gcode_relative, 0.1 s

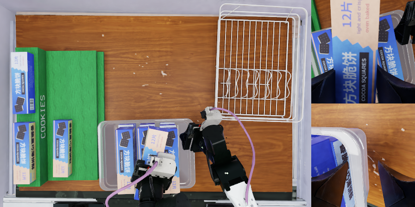R 327 -117 95, 41 36 -83, 2 -92 -39, 53. L 271 15 268, 67 -5 -74, -19 -98 -11, 53. Camera 452 8 971, -2 0 -100, 2 -100 0

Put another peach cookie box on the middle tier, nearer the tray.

T1 G91 G1 X-1.1 Y-1.2 Z1.9 A0.0 B0.0 C0.0 S55.6
T2 G91 G1 X2.5 Y5.6 Z1.9 A0.9 B-1.1 C-4.0 S11.6
